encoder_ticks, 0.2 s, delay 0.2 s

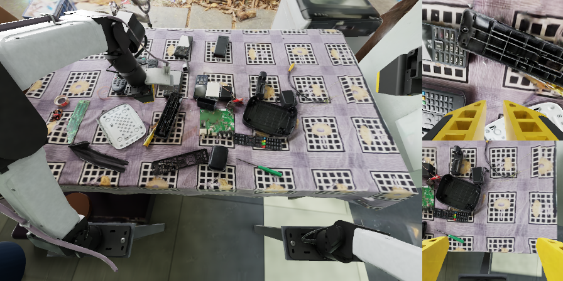R joints -14 77 97 -83 -6 -12, 275 -358 308, 46 0 -89, 0 -100 0, 94. L joints -13 122 101 -62 6 70, 428 199 81, 11 -13 -99, -99 -13 -9, 16. Camera 54 -5 542, 42 0 -91, 2 -100 0
1894,2927,3152,1099,1982,1916,94,1906,3435,3196,1347,2120,2845,16

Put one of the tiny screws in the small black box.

1894,2927,3152,1099,1982,1916,94,1910,3507,3273,1319,2161,2970,15
